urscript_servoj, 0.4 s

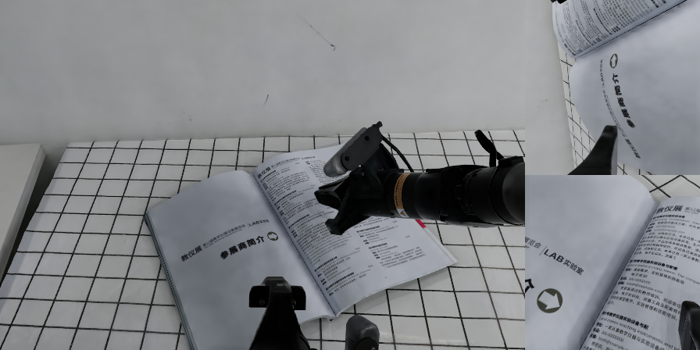R joints 18 116 -61 -67 -27 45, 430 -46 73, 52 62 -59, 77 -64 1, 0. L joints -83 104 -48 72 60 -41, 228 29 101, 82 3 -56, -57 5 -82, 78. Camera 8 30 588, 67 2 -74, 0 -100 -3
servoj([0.3157, 2.0298, -1.0642, -1.1709, -0.4637, 0.7801]) # right
rq_move(255) # right
servoj([-1.4399, 1.8127, -0.8338, 1.2610, 1.0514, -0.7096]) # left
rq_move(52) # left

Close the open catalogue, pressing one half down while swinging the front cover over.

servoj([0.3016, 2.0882, -1.1318, -1.2325, -0.5147, 0.8125]) # right
servoj([-1.4821, 1.8993, -0.8745, 1.2737, 1.1099, -0.7335]) # left
rq_move(53) # left
